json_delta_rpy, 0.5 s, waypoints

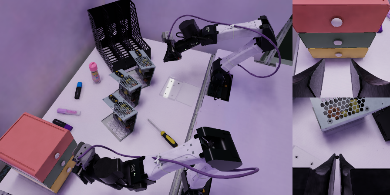R 291 -226 156, 79 32 -53, 43 -90 10, 5. L 404 421 201, 98 -7 -18, -7 -100 0, 38. Camera 84 595 942, 21 -57 -80, -94 -35 0

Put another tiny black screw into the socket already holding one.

{"right": {"position": {"x": 102.1, "y": -20.3, "z": 85.2}, "rotation": {"roll": 26.8, "pitch": -24.4, "yaw": -20.4}, "grip": 0.01}, "left": {"position": {"x": 0.0, "y": 0.0, "z": 0.1}, "rotation": {"roll": 0.0, "pitch": -0.1, "yaw": -0.1}}}
